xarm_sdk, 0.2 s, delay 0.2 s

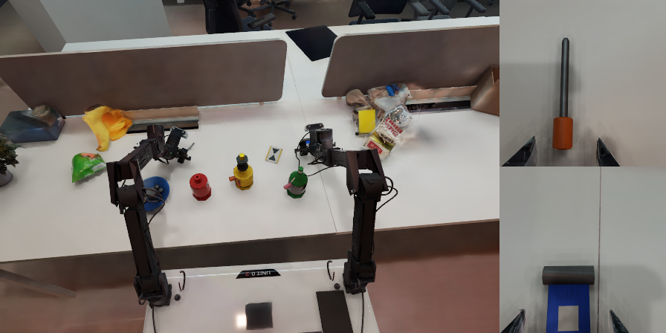R 562 -271 21, 76 8 -64, 9 -100 -1, 52. L 549 284 27, 50 -30 -81, -50 -87 1, 37. Camera -153 14 913, 57 -2 -82, -6 -100 -2
right.set_servo_cartesian([562.0, -270.7, 21.1, -179.3, -50.0, 4.9])
right.set_gripper_position(503)
left.set_servo_cartesian([549.4, 284.0, 26.6, 179.5, -35.5, -29.7])
left.set_gripper_position(358)

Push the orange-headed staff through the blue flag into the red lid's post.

right.set_servo_cartesian([576.5, -268.8, 12.3, -179.4, -50.8, 4.9])
right.set_gripper_position(490)
left.set_servo_cartesian([560.9, 280.9, 15.4, 180.2, -36.4, -29.9])
left.set_gripper_position(367)
